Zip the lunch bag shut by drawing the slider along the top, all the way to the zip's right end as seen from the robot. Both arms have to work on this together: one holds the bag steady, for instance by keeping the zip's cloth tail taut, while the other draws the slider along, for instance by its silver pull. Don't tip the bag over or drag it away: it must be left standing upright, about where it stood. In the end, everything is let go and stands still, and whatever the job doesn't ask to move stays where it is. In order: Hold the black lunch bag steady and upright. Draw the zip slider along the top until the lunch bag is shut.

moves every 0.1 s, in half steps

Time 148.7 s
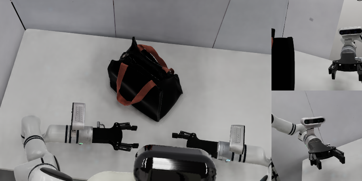C565 R528772337403514518521529593060e586726290 L499771342598519503507478403060e438723304

R486482516505502489500 L485494526502496504481
R473462531508506479500 L469488551503490510482
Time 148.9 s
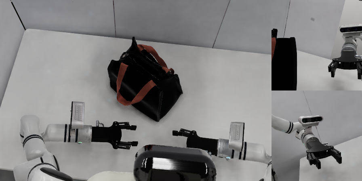C565 R528772339403517519523529593060e584727288 L498771343598520503508478403053e438723304

R464458526512506479500 L467486554505490512488
R461454530514506480500 L469486551505490510500
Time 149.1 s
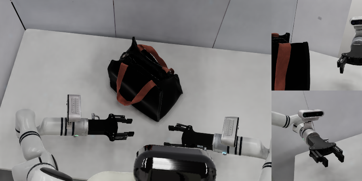C565 R523766343406526521527522594060e578730280 L494769350597525508513480403042e437723304

R465456536512508477500 L464486556503488512500
R473460531510506479500 L467486554503490510500
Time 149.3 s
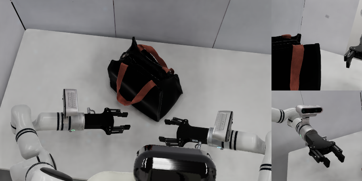C565 R520762346409533525531517593060e578731276 L491767356595528512518482403042e436722304

R473460531512506479500 L469486551505490510500
R471460535512506477500 L464486558503490512500
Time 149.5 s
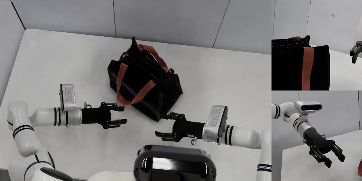C565 R517758349412539528535512593060e578731275 L488766361594531516522483404042e435721306

R475462531512504479500 L467488552505490512500
R473462533512506479500 L467486554505490510500
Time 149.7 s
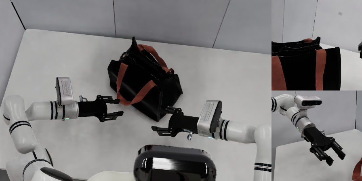C565 R515755352415543530537507593060e578731275 L485765365592534519525485404042e434720307

R468456538511506475500e519494530 L466486556503490512500
R471460533512504479500e526490536 L467486554503490512500
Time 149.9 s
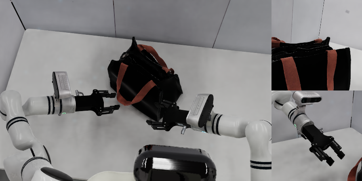C565 R511750356420550534540501592060e579730279 L481763372590537523530487405042e432718309

R480468536514502476500 L467486554505490510500
R480472544511506473500 L464486558503490512500
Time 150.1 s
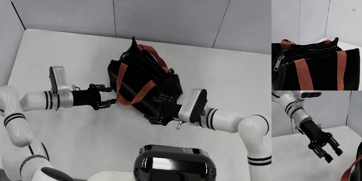C565 R509748360426555538542494591060e580729284 L478762377588540527534490406042e431717311

R476468539512504479500 L467484554503490512500
R474476541512502479500e515472567 L467484554505490510500
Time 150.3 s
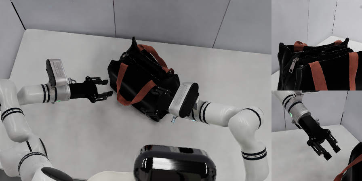C565 R508745363430558541543489590060e579727288 L476761381586542530536492407042e430715312

R477484551511504475500e516462579 L464486558505490512500
R487484550514502476500 L467484554505490512500
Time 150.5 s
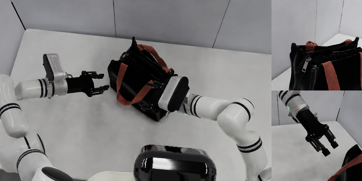C565 R505743369437563545543481588060e581723298 L472759388582546534541495409042e429713315

R489490553512504477500 L467484554503490510500
R488500560509506475500e489452571 L464486556503490512500
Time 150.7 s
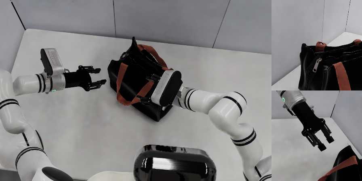C565 R504743375443567548544475587060e579720303 L468758393579548537544497410042e428710317

R485498554508504477500e499452564 L467482554505490512500
R494498559512504477500 L485488528503494506500
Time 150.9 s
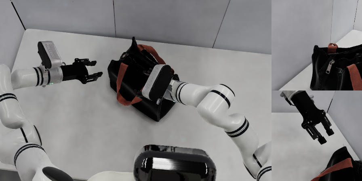C565 R503743380449570551543469585060e578715310 L466756398577550541547500412042e428708319

R494500563512506477500 L495498507
R489502553508504479500e481450548
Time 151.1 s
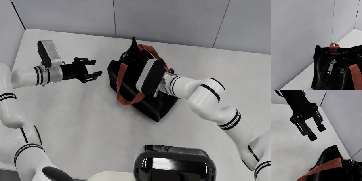C565 R502744386456572554542463583060e576711314 L465756398576550541547500412042e428708319

R489500529505500487500e500458538
R499498528507500489500
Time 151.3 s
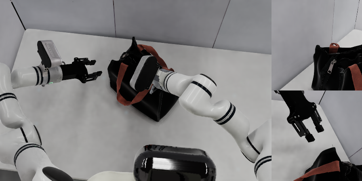C565 R501744389459572555541460582060e575707318 L465756398576550541547500412042e427708319

R501500530505504489500
R495500529505504489500
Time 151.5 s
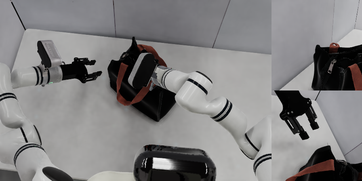C565 R502744392462573557541458581060e574705319 L465756398576550541547500412042e427708319

R492500521503502492500e494466523
R494500517503500494500e500466522
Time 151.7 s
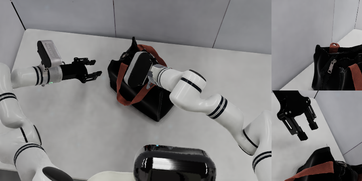C565 R500744394465574558540456580060e573702321 L465756398576550541547500412042e427708319

R502496518503500494500
R502498516501502494500
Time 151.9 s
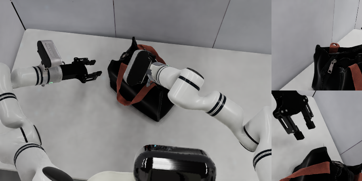C565 R501744396467574559539454580060e572700323 L465756398576550541547500412042e427708319

R497500512502502496500
R497500512502500496500
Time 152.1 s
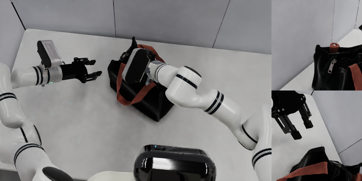C565 R501744397468574559539453579060e571699323 L465756398576550541547500412042e427708319

R497502510502500496500e499476512
R496500504e503480512
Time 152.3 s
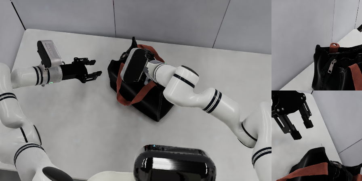C565 R500744397469574559539453579060e571697324 L465756398576550541547500412042e427708319

R500496504
R502498504
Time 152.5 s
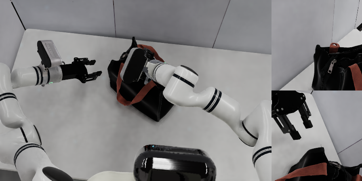C565 R500744398469574560538452579060e571696325 L465756398576550541547500412042e427708319

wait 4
R494500505 L519510510500502500494
R489502509 L536518518500502500494
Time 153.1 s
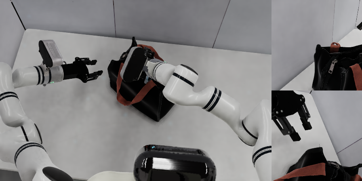C565 R500744399470574560539452579060e571696325 L467758399576550541547500412038e428708320

R485502510 L544518522500500500496
R483502508 L544518520
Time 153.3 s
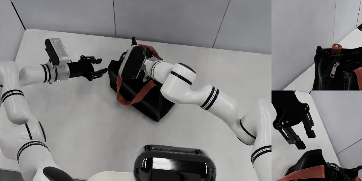C565 R499744400470574560538452579060e569695325 L471759402576550541548500412036e431708322

R485502510 L540518516
R485504510e493480509 L536516514
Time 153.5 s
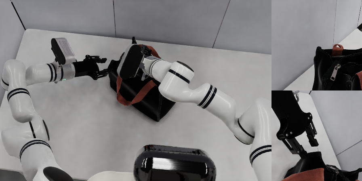C565 R498745401470574560539452579060e568694326 L475761404576550541548500412036e433708323

R485504510e493478509 L529516511
R487500513 L525516509
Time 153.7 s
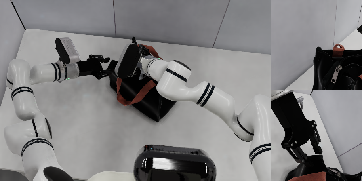C565 R496745402469574560538452579060e567692326 L477763405576550541548500412036e434707324

R489500513 L515508505500502500478
R485502510 L506500503500502500478
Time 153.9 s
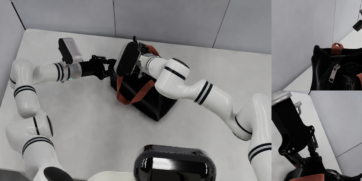C565 R496745404470574560538452579060e566691327 L479764405576551540547500412024e435706325

R483502508 L501498492502500500483
R483504508 L504498479502500500493
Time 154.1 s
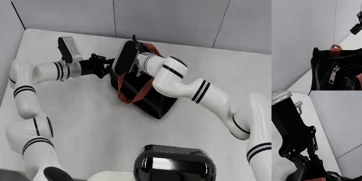C565 R495745405470574560538452579060e564690327 L478762406576550541547501412015e435707325

R485504508e486482505 L507506467
R485504508e486480505 L506510465
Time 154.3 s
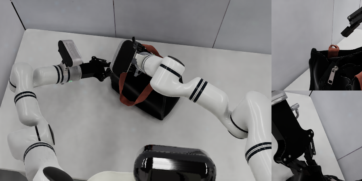C565 R493746405469574560538452579060e562689327 L479762402576550541547501412012e435712320

R487500513 L505508467
R487500513 L505506467
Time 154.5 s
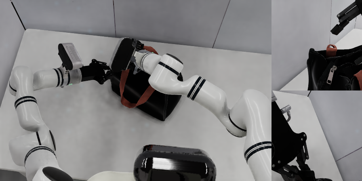C565 R492746407470574560539452579060e561687327 L479762399576550541547501412012e436714317

R485502510 L505506467
R483504508 L507506467
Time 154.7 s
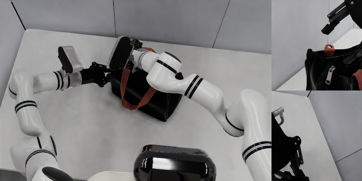C565 R491746409470574560538452579060e559686327 L479762397576550541547501412012e436717314

R485504508 L507506469
R484504504 L506504475
